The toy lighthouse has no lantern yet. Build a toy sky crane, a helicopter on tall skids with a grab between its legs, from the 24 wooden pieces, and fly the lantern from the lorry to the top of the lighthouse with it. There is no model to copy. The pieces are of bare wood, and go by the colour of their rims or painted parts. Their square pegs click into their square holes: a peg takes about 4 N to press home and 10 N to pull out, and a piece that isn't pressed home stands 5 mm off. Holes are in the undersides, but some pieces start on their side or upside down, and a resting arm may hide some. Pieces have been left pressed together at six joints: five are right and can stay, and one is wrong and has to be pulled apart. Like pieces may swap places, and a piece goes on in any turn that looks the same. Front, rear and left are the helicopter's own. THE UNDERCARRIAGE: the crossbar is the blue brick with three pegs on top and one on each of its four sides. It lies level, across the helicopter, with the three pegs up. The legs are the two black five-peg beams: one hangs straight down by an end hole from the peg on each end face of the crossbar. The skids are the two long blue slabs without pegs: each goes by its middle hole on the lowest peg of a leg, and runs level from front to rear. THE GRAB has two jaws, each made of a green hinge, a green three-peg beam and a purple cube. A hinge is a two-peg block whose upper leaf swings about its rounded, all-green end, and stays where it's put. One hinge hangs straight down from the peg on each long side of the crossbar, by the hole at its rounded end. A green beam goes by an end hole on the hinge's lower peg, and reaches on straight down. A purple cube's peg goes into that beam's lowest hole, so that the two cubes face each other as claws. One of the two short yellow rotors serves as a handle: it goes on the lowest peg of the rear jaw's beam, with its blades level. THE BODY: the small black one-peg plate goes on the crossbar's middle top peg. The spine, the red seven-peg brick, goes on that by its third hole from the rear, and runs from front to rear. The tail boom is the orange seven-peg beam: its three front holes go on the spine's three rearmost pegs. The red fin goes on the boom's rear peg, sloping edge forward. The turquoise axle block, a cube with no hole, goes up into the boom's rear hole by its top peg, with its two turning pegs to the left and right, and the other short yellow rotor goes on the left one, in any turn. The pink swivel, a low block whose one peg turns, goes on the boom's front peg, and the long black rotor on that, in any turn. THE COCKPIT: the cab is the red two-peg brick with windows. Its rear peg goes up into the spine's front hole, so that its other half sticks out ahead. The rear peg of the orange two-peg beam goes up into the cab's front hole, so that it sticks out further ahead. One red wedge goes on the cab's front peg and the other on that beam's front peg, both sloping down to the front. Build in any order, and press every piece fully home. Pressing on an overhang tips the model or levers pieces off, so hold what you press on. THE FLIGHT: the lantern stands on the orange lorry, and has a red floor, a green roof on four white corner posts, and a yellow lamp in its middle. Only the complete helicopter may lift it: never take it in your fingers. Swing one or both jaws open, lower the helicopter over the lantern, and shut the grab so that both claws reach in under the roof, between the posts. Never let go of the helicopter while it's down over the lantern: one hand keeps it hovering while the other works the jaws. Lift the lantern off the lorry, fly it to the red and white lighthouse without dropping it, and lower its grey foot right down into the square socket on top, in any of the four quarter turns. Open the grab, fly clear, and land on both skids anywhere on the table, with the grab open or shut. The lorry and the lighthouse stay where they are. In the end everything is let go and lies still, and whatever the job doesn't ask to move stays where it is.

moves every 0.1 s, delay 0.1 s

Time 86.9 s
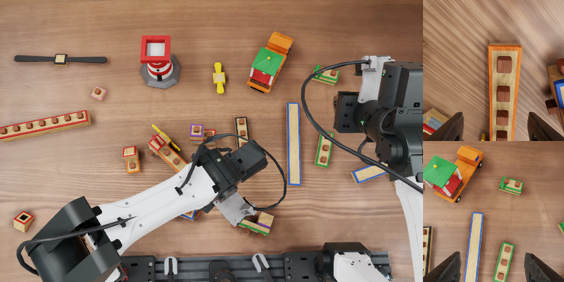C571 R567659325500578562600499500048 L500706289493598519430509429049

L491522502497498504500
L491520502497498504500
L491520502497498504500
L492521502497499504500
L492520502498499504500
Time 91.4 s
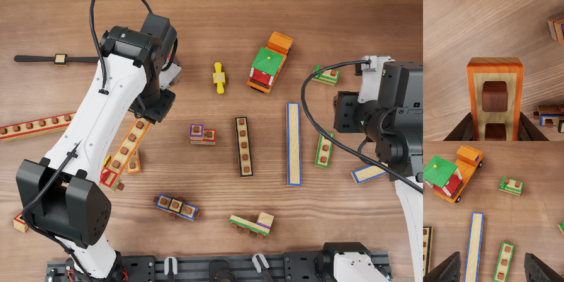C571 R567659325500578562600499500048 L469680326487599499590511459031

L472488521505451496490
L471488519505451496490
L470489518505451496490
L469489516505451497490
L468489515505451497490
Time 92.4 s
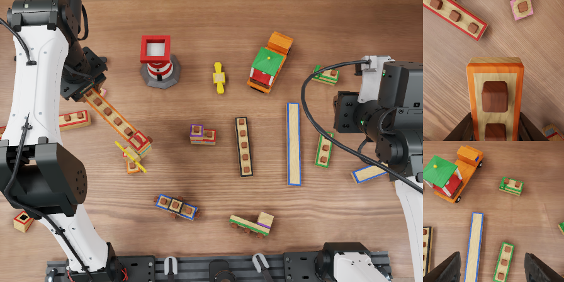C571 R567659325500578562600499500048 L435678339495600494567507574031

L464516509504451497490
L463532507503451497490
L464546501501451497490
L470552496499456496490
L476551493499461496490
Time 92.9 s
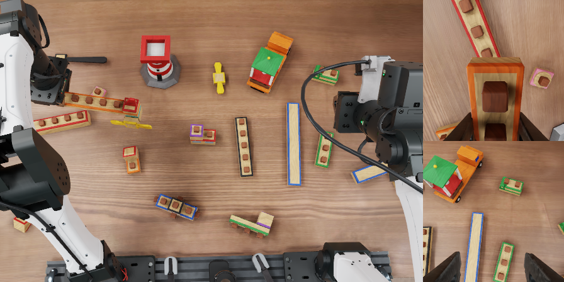C571 R567659325500578562600499500048 L415690341499600497511503599031

L487542495500472497490
L495534497501481497490
L502519500501490498490
L505507501500494498490
L504500503501497498490
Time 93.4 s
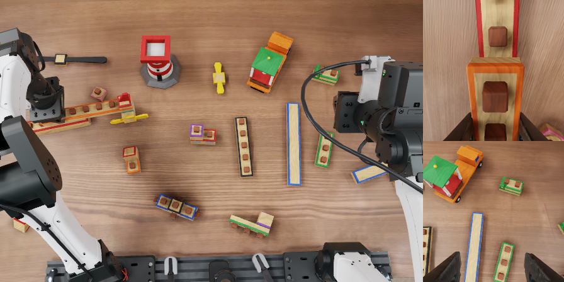C571 R567659325500578562600499500048 L408706337502600496482504598031

L504499505502498498490
L504499505
L503499504
L503499504
L502499504
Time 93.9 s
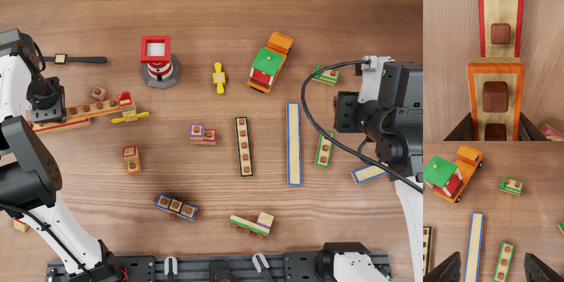C571 R567659325500578562600499500048 L409706338503600497480504598031

L501499503
L501499502
L500499502
L500499502
hold
hold
L500499502
hold
L500499501
L500498502
L500498501
L500498501
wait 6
L502502501500501500490
L505504501500502500490
L504505501
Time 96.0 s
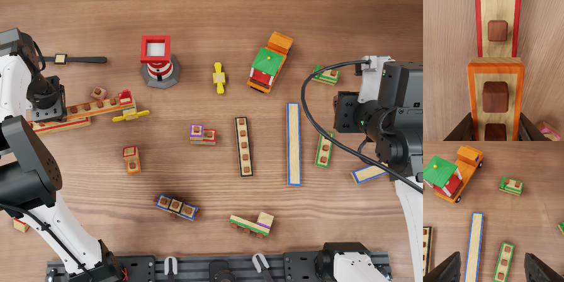C571 R567659325500578562600499500048 L409706338503600498480503598031

L504507499
L503507497
L503507496
L503508495
L503508495
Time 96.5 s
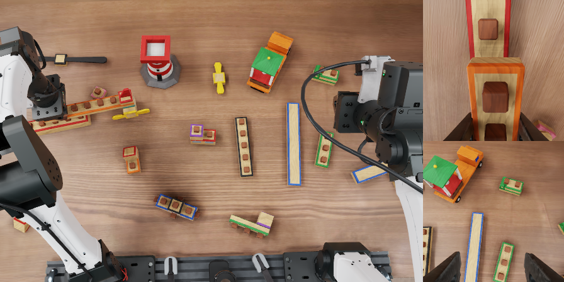C571 R567659325500578562600499500048 L409706340503600500480501598031

L503509495497501499490
L504511494497501499490
L503510494497501499490
L504509494497501499490
L504509494497501499490
L503509494497501499490
L503509493497501499490
L503509493497501499490
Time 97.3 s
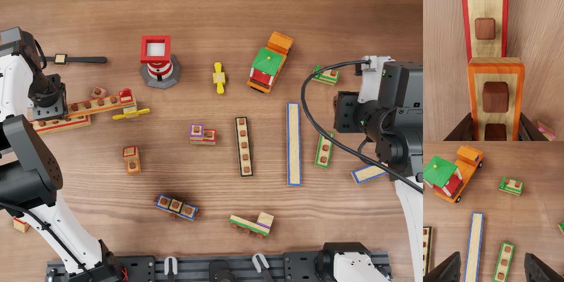C571 R567659325500578562600499500048 L409706340503600500480501598031

L503507494
L502504497
hold
hold
hold
L500499500
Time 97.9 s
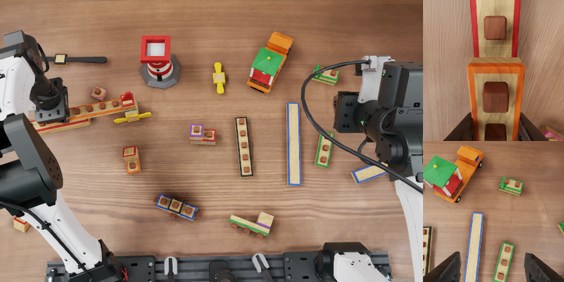C571 R567659325500578562600499500048 L410708339504600497481503598031

L500497500
L498497499500499500490
L496497499
L496498499
L497498499
L498500499
L499501499
hold
L499501499
hold
L498499500
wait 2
L501514495497499498490
L503529489493500497490
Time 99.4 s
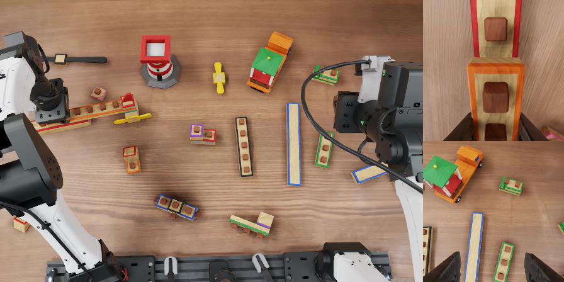C571 R567659325500578562600500500048 L410709338503600497481504598031

L507544478487500495490
L510557466481500494490
L510555467482500494490
L509550469483500494490
L509550468483500494490
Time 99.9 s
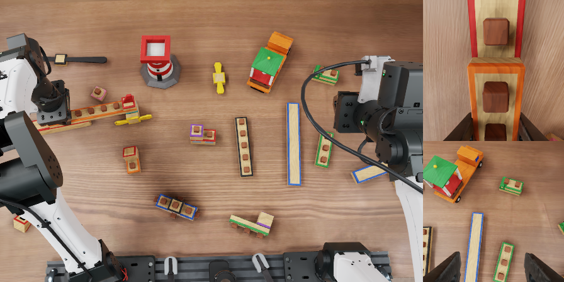C571 R567659325500578562600500500048 L410711338504600497481504598031

L509550469483500494490
L505530482490500496490
L501510495497500499490
L500502499500500499490
L500495501501500500490
L500496501
L500496501
L500496501
L500496501
L500496501
L500496501
L500496501
L499496502
L499496502
L499496502
L499496502
L499496502
L499496502
L499496502
L499496502
L499497502
L499497502
L499497502
L499497502
L499497501
L498498500
L498498499
L498498499
L498498499
L498498500
L499499500500499500520
L499499500501499500520
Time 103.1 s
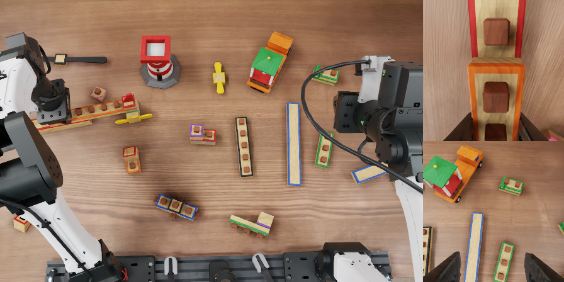C571 R567659325500578562600500500048 L410711339505600498481503598032

L499499500501499500516
L500501498
L501505498
L501506497
L502496498
L502486498497500499500
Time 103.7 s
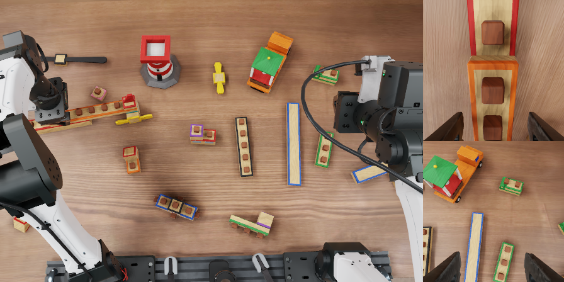C571 R567659325500578562600500500048 L410709339504600499481501598049

L503473501
L504465507501501500500
L516466509502502499512
L528468511504504499512
L549473513505505497506
